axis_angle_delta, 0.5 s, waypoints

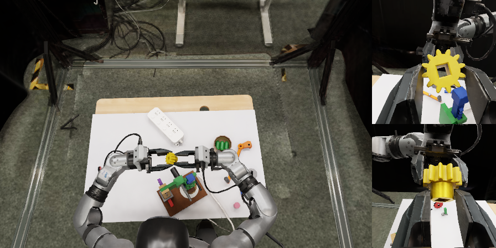R 293 -9 344, 2 100 0, 100 -2 4, 24. L 293 12 354, 5 -100 1, -100 -5 6, 39. Camera 65 -42 1196, 38 0 -92, -3 -100 -1

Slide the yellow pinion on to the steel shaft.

right position: 0.0 0.0 -0.2; rotation: -0.31 0.89 -0.33 0.7; gripper: 0.0
left position: 0.0 0.1 0.1; rotation: 0.81 -0.33 -0.48 0.6; gripper: 5.8
